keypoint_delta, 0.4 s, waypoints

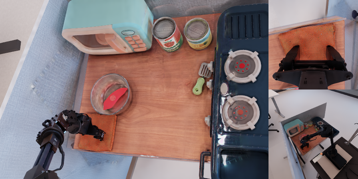R -412 724 141, -1 100 1, -95 -1 31, 56. Camera 740, -35 88 31, 93 37 0

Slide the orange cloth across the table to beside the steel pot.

R509463504484500503513500493
